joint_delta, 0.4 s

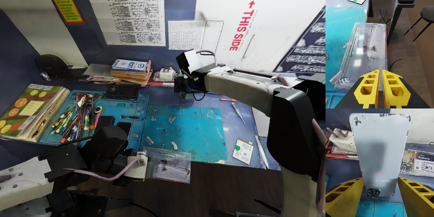R joints 32 128 98 -26 15 23, 493 -47 72, 59 8 -80, 9 -100 -3, 67. L joints -43 63 23 -20 29 39, 122 89 60, 0 -65 -76, -100 0 0, 4. Camera 56 -2 560, 53 9 -84, 10 -99 -5

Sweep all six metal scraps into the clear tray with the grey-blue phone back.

R549587651479543502480 L375407427566444361496
